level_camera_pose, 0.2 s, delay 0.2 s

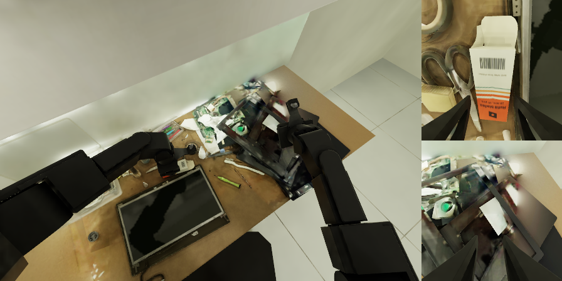R 247 525 359, -5 66 75, 96 -17 21, 31. L -152 661 268, 0 100 0, 32 0 -95, 54. Base. Camera 694, 0 86 50, 100 0 0
R562631340495566575596483521031 L462665317500600500532500405054 B500500500

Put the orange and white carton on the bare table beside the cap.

R562631340495566575596483521032 L462668317500600500532500405056
